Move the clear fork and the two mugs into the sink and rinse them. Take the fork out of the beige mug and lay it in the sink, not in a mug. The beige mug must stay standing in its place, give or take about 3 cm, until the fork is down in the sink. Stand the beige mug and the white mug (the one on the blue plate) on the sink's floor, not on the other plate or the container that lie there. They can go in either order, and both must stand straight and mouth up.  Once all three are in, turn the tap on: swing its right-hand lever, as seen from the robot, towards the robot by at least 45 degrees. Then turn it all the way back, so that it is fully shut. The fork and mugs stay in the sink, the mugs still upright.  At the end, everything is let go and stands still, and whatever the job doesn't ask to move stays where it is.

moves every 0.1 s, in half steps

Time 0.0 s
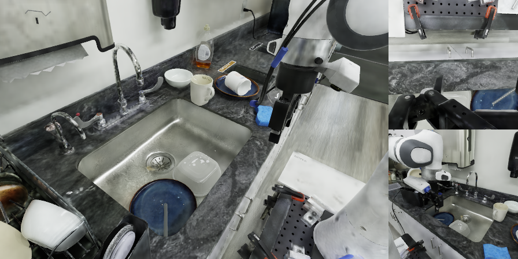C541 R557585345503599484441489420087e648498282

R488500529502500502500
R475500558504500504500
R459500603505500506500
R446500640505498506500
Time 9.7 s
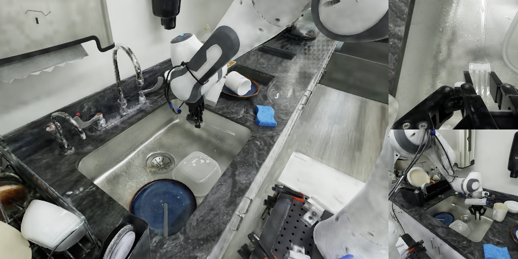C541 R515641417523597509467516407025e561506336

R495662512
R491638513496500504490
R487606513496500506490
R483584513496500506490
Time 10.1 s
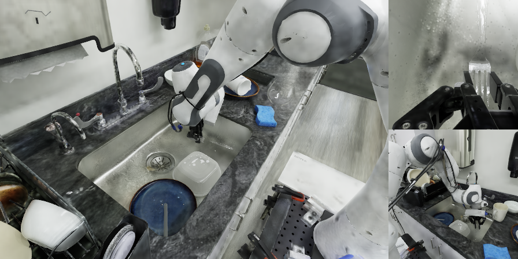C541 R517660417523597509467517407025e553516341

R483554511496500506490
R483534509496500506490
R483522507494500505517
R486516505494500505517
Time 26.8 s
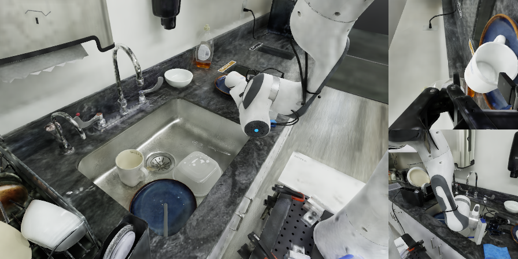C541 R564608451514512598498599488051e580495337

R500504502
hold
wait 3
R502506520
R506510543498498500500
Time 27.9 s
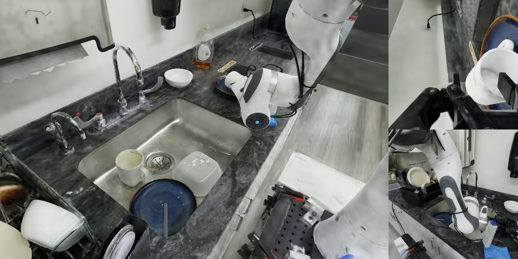C541 R566609462514513598498599487051e578498342

R499510554
R498508550
R498506546
R498504546
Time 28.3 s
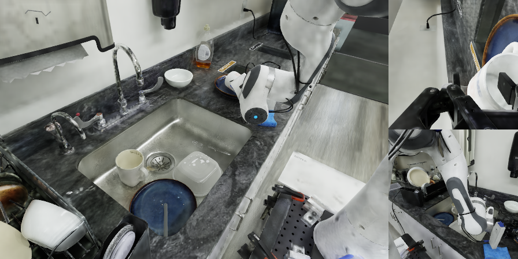C541 R567610469514513598499599487051e577500345

R497504532
R494504520
R493504509498498502460
R492502503498498502460
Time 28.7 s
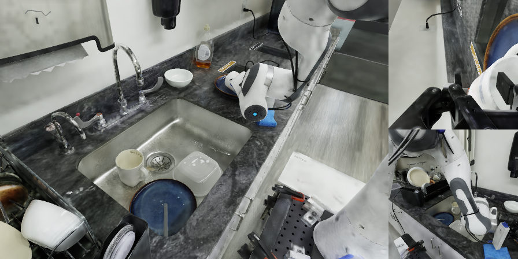C541 R567610473514514598499599487042e576502347

R494500501500498502460
R496500500500498500463
R496500500500498500473
R498496500500500500483
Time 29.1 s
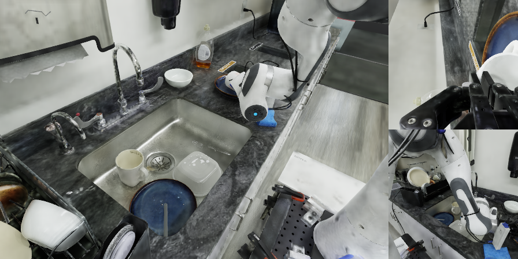C541 R567611473513514598498599486009e576502348

R498468500502500500491
R498444500502500500491
R495412484502500500491
R495382465
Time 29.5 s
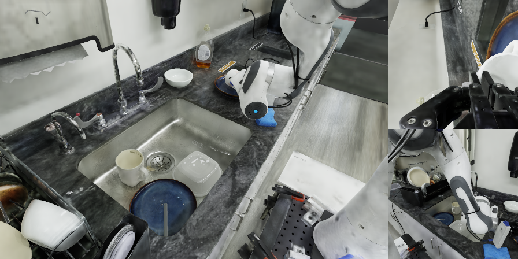C541 R566607473513514598498599486010e578500346

R495386441
R497400415
R503434422
R505458438
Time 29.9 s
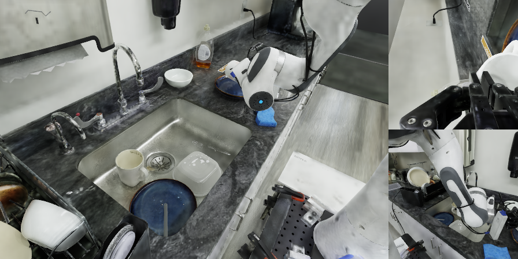C541 R564596467511514598497599486010e586493338

R509472459
R510478473502504496491
R508480481502504496491
R507478483502504496491
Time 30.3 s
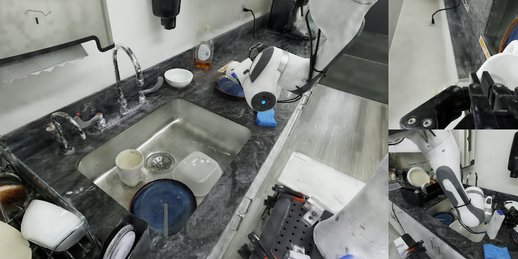C541 R565595465511515598498599485010e588492336

R505478484504504496491
R505480488
R505488492
R502496498
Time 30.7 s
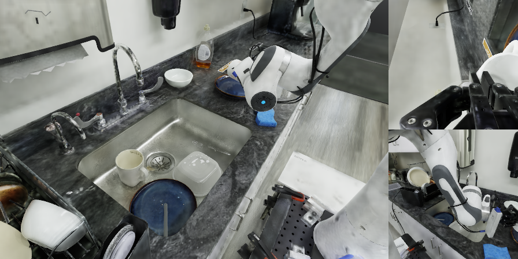C541 R565593463513514598499599487010e589490334

hold
R500502504
R498502504
R498502504
R498504504
R498504504
R498504504
R498502504
R498502504
R477504488497494490491
R456506472494488479491
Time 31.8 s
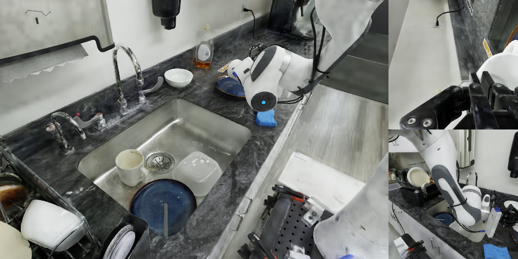C541 R564592462512513598501599486010e590490334

R426508448489480463491
R406508428486474453491
R395506411484472447491
R392502405483470442491
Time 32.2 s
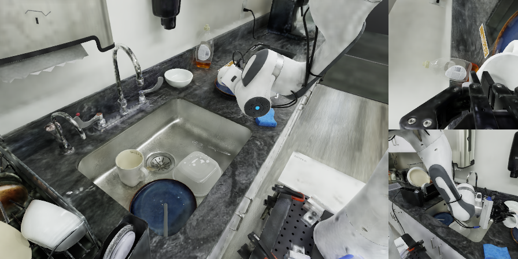C541 R550595454504516599527595483010e588490331

R396500403483468442491
R398498403481468442491
R400498403481468440491
R400496403483468440491
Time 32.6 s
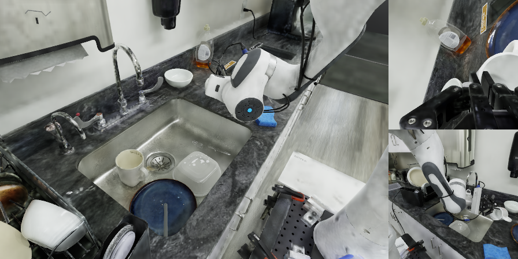C541 R533596440495525597558580483010e589488326

R399500407483468440491
R399504409481466442491
R402516424479466442491
R403524438477464444491
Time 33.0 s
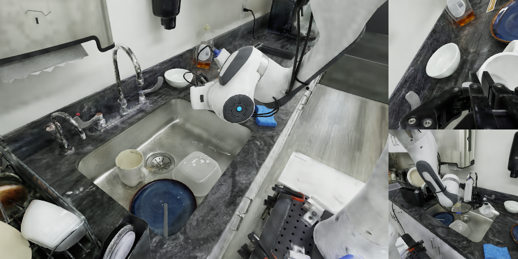C541 R519598427489536593582556487010e589487323

R407540460474464446491
R412556475470464447491
R416578493468464447491
R417594507464464449491
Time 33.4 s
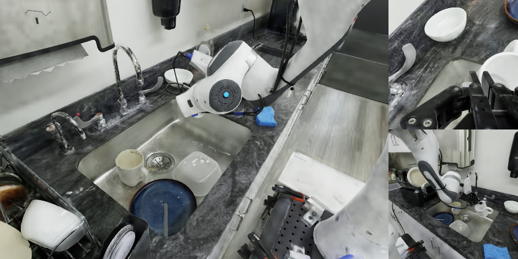C541 R507605421487552584595530496010e585489325

R420606517462462451491
R424614526462462451491
R421622535463464457491
R418630541467468461491
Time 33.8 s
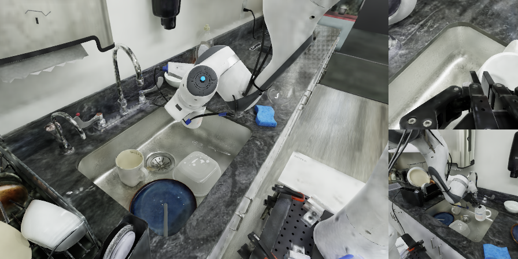C541 R499621423491570571600505509009e573497332

R415634551476474474491
R415636555483482485491
R426626550490488495491
R438614543492492501491
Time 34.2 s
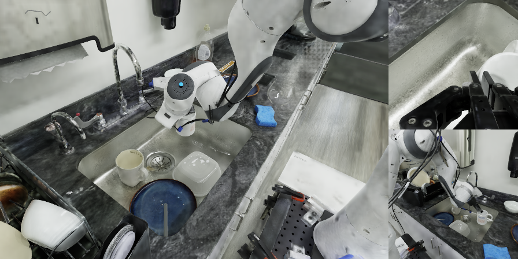C541 R491638429494576565599494516009e560509341

R453590530494494503491
R466568521496496506491
R473540512495496508491
R477520506495498510491
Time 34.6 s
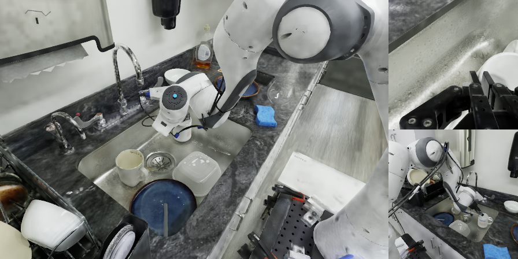C541 R488648431495576564598492517009e555517345

R482508504495498510491
R486504505495498510491
R488506503495498508526
R490508501495498508526
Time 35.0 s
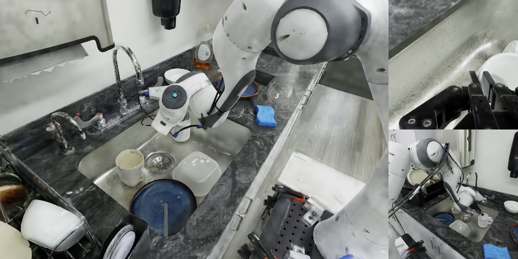C541 R486648432493577564598494518015e554518345

R492508501498498506525
R496512496498500504515
R499514494498500502505
R499512494
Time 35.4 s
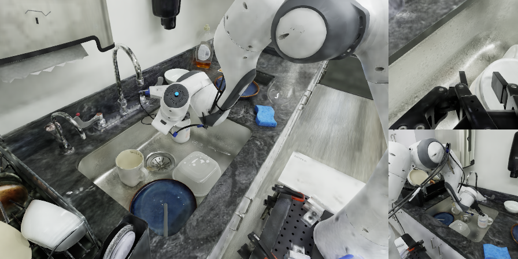C541 R486648433491577563598496518036e555518346

R498508496
hold
hold
hold
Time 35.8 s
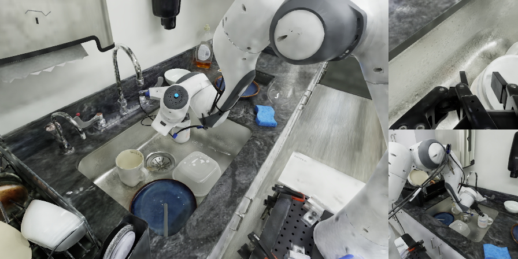C541 R485649432491577563598496518035e555519347

hold
R508468497496504506500
R513436493489508509500
R527390492478518518500
R541356489468526525500
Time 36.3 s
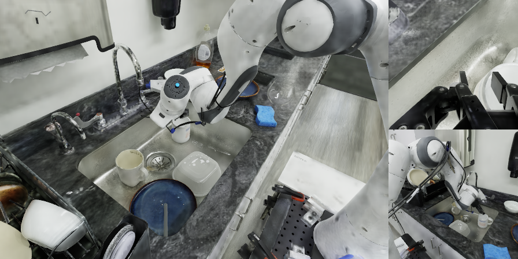C541 R484644433489579561599502514035e557516347

R557354495459530531500
R566368498455532534500
R572392500453532536500
R568412500451532536500
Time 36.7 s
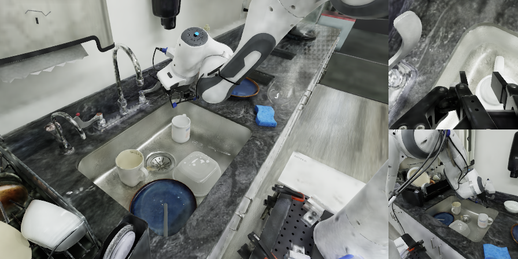C541 R490621439481588544596526490035e576504350

R562422501451532536500
R558426501451530536500
R554428501449530536500
R548430498449530536500
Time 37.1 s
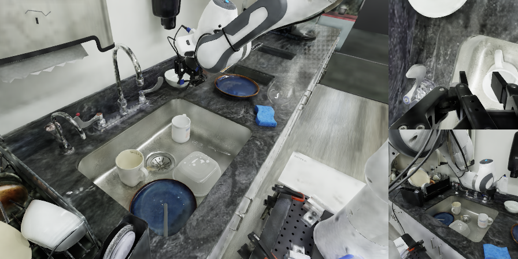C541 R496610445469590530585540467035e588500352

R520438498449530536500
R490444501449530536500
R438462503449530538500
R395476507448528542500
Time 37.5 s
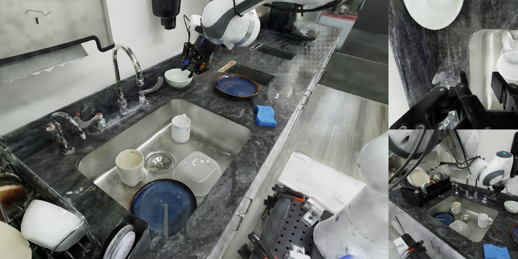C541 R498598449454587516565545439035e595499354

R377496508450526540505
R375508508455524536505
R409514502466514525500
R438514493477506514500
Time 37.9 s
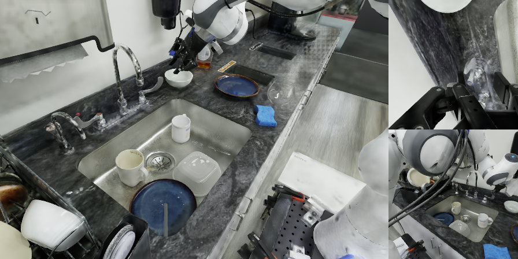C541 R485597453442581509549544425040e594506362

R461512483485500507500
R474506478490496503500
R478504472490496501500
R480506470490494501500
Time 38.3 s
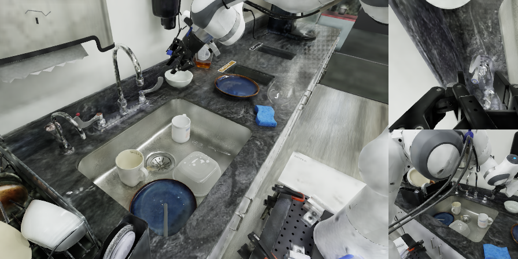C541 R482597454440580507547542423040e593508364

R484506477494496501500
R493508487
R500508496
R506506501
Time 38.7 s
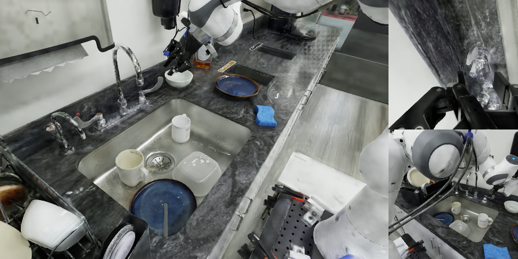C541 R480597450439579504548540422040e592508364

R506504502
R506502502
hold
hold
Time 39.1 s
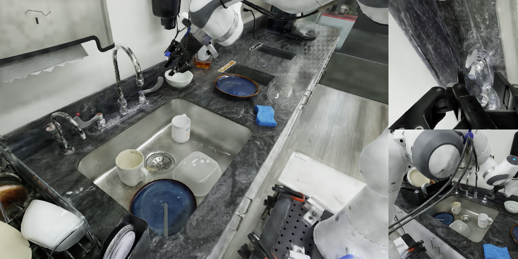C541 R480598451439579504548541422040e592509364

hold
hold
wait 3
R488516501
R476532502
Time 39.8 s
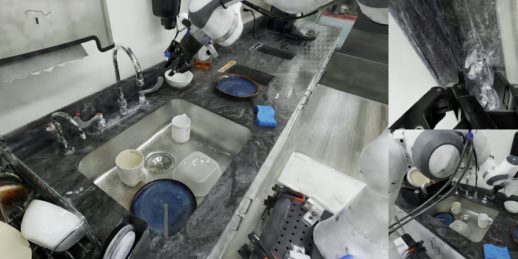C541 R480598451440580504549541423040e592509364

R463548505
R453558510
R452558516
R456554518
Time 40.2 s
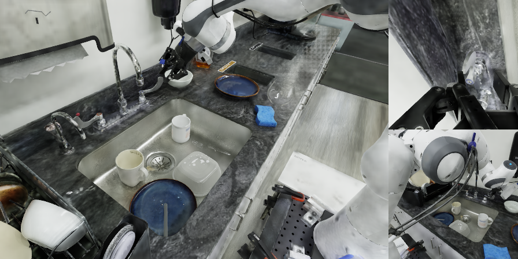C541 R475606449440580502550540423040e588513367

R462546521
R466540521
R474528520502502500481
R483518517502504498481
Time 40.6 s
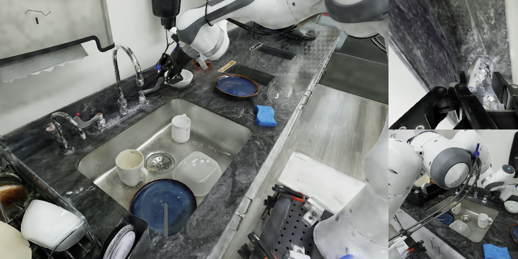C541 R471611450439580502550540423032e585517369

R489510515502504498485
R493508513502504498495
R500508504494514499500
R504508498486524499500
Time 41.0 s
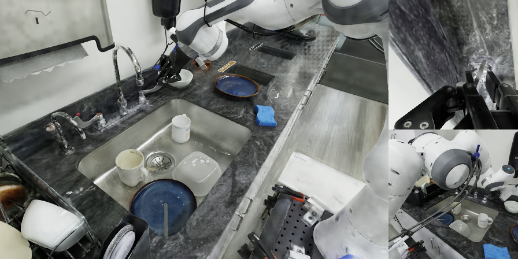C541 R471611450440580502548539421021e585518369

R507506485476536500500
R512506473468546501500
R515504461464552501500
R520502454462556501500
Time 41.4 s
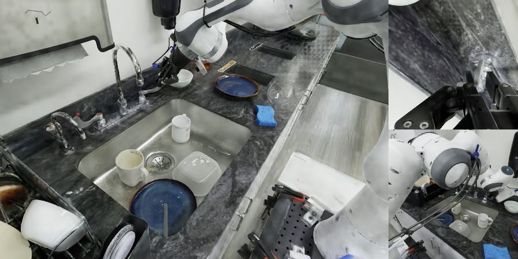C541 R470612449439579502533528410021e584517369

R522498448460558499500
R523496446458558498500
R521496446458558498500
R520498448460558499500
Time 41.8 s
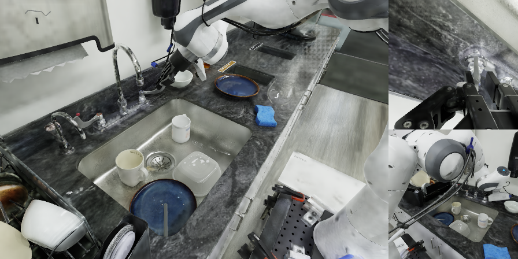C541 R471612443438579502503505400021e583513365

R516498447460558499500
R514500447458558496500
R511500447458558496500
R508500449458558498500
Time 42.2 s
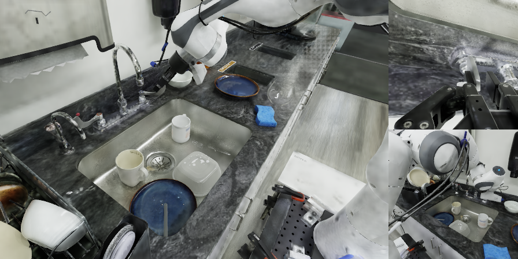C541 R470612437439579502476484404021e582510361

R508500453464552499500
R510500457470546497500
R513500467480532496500
R516500475488520497500
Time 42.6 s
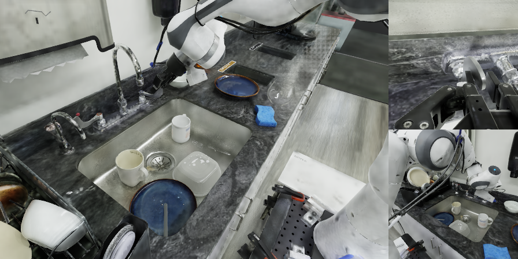C541 R469612433439579503458471414021e580508358

R518500481494512498500
R517502487496508498500
R517502487498506498500
R515502487
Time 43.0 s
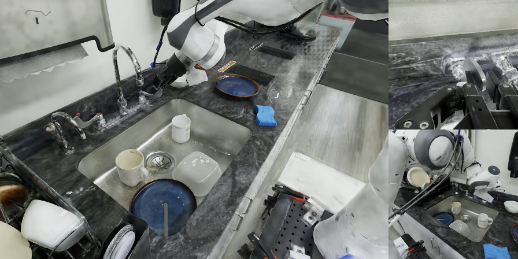C541 R469612433439579503456469416021e580507357

R513500489
R511498491
R506498495
R502498496
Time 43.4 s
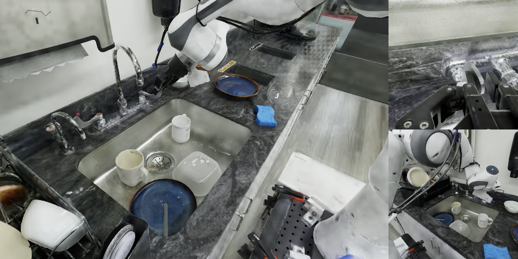C541 R471612431440580504454470416021e580506356

hold
hold
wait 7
R501502508506490501500
R503502516514480499500
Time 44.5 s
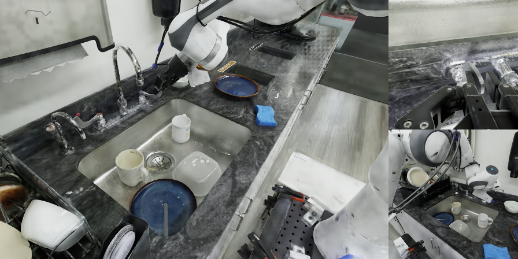C541 R471612431440580504454470416021e581506356

R506502527524466498500
R507502533532454499500
R505502539538446497500
R500504542540442497500
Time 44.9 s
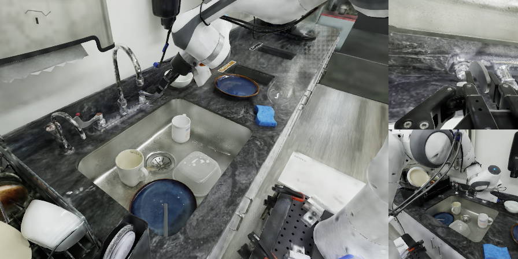C541 R474611435441580505472486405021e582506357

R496504546540440497500
R494506546540440499500
R490506547540440499500
R488506547540440499500
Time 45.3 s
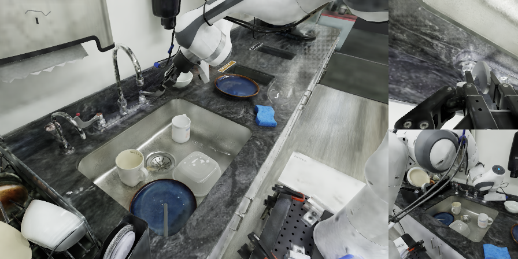C541 R475611440440580505499506400021e584509361

R484506547540440497500
R482506549540438497500
R478504548540438497500
R476504550540440499500
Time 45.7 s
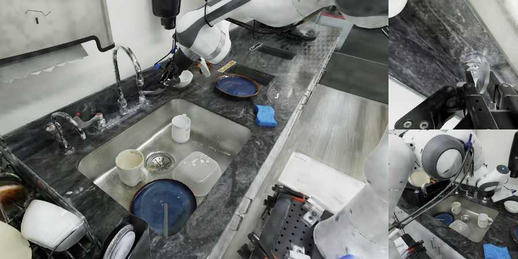C541 R474611446441580505527526407021e585512365

R474504548536446499500
R474506544532450501500
R475506538528458500500
R475506534524462500500
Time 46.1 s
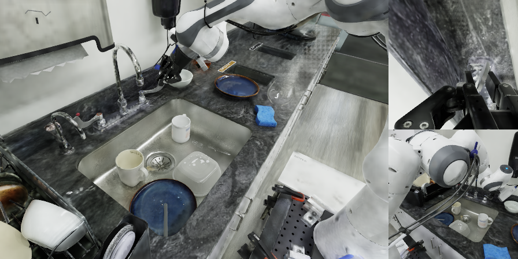C541 R471611450440580505546539421021e585516368

R480506524516472499500
R484506519510482501500
R489506513506488501500
R491506511504490500500
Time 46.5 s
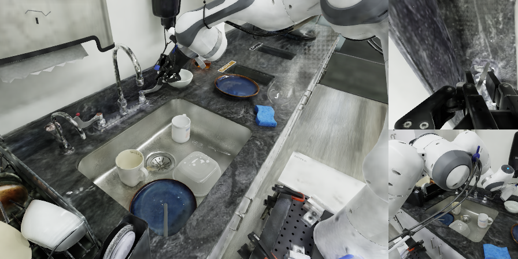C541 R470611452440580505551543426021e584518370

R493506509502492500500
R493506509502492500500
R493506507
R496504506
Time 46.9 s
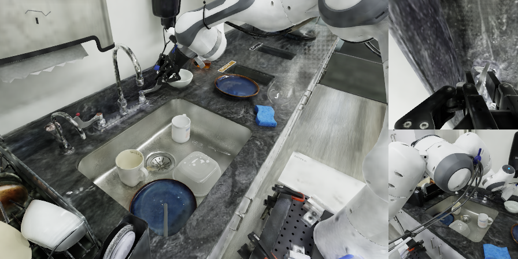C541 R469612453440580504554544428021e584520371

R498504504
hold
hold
hold
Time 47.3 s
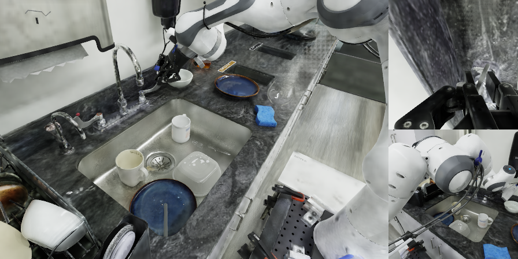C541 R469612453440580503554543428021e584520371

hold
R500500502502502500519
R498500502502502500519
R498500500500502500515
